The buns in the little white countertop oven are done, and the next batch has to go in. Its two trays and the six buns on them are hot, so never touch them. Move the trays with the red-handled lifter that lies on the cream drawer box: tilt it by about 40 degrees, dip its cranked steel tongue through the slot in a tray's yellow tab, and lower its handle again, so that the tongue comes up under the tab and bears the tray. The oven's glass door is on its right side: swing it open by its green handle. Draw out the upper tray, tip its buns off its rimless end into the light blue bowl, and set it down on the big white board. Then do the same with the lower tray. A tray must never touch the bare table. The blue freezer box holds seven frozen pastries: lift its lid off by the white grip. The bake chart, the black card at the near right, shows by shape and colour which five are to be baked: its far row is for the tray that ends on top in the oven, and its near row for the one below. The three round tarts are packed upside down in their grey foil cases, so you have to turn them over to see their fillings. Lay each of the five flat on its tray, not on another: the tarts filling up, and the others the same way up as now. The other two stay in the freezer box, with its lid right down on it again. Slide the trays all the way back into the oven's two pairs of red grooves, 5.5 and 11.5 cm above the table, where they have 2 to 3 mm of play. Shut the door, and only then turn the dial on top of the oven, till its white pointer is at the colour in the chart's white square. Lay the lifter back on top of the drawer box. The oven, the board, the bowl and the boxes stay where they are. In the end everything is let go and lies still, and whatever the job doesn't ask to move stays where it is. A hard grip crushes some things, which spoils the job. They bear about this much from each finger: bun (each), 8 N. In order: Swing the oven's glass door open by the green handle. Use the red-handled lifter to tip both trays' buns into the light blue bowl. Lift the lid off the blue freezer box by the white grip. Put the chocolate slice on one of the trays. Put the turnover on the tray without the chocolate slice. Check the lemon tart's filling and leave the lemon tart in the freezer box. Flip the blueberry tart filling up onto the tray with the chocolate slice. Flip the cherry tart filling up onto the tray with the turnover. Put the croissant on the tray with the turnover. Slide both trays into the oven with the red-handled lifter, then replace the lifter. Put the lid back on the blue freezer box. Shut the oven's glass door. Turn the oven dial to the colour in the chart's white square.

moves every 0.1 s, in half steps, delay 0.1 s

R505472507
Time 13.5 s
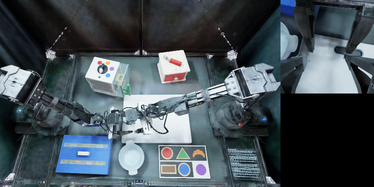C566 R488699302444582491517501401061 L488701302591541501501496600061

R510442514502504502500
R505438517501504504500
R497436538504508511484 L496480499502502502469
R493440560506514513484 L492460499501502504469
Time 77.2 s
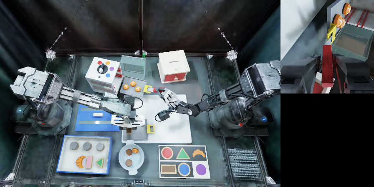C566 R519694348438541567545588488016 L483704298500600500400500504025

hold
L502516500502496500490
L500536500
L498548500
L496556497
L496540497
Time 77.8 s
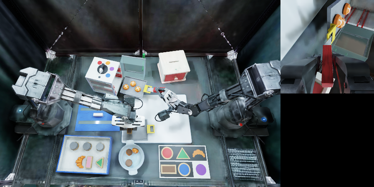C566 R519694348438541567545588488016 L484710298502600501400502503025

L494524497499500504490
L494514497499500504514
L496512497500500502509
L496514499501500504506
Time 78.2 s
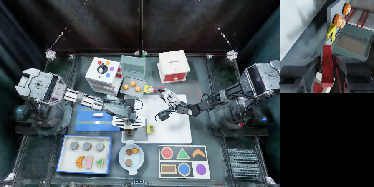C566 R519694348438541567545588488016 L484711298502600500400502503034

L496514499
L496508497
hold
hold
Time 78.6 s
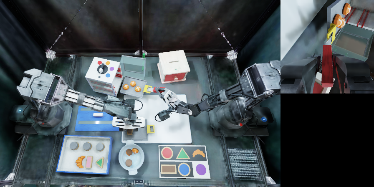C566 R519694348438541567545588488016 L483712298500600501400500503034

hold
R511498474500496500490 L500472498
R522494445498490498490 L503442496
R520496447498490498490 L505442497
R521496443500488498490 L503448472499500494508
R527496440501486496490 L497458449499500496508
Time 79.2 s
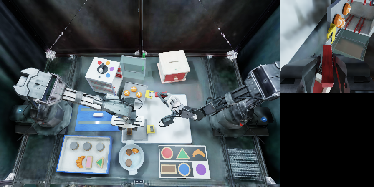C566 R522693339434542563546588489016 L482706298498600501400498502037

R530494426503484496490 L496454432499502496505
R520498447500488498490 L499464449499504496500
R522498449500490498490 L496474446
R527498444501488496490 L491480437
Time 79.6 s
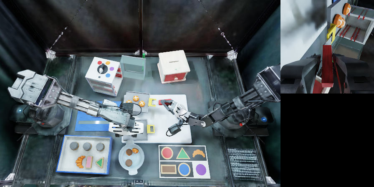C566 R526691328429542557547588493016 L480703289498600501400498503042

R528496424503484496490 L485482418
R520500447503488496490 L489482437497502495500
R521500451503488496490 L486482443
R524498446501488496490 L485482436
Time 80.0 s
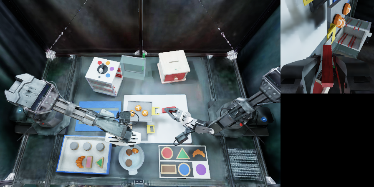C566 R529690317425542551548588497016 L477702278498600501400498503042

R526496426501484496490 L478484423
R520500449503488496490 L485484438
R518500448503490496490 L480482441
R519498442503488496490 L476484441
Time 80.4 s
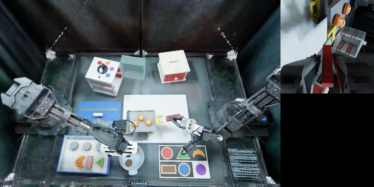C566 R533689307422543545549587501016 L474702267498600501400498503042

R519494420501484496490 L469484427
R509494441500488498490 L476484443
R509494441500488498490 L476484445
R510492435500488498490 L472484444
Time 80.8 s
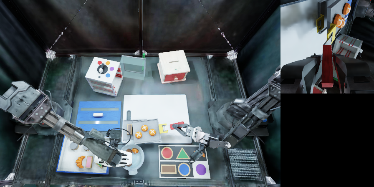C566 R536689296419544539550586506016 L468702258499600501400498503042

R514492415500482498490 L462484430
R509494439500488498490 L471486446
R505486442503488493490 L487488471
R502480437505488485490 L504486491
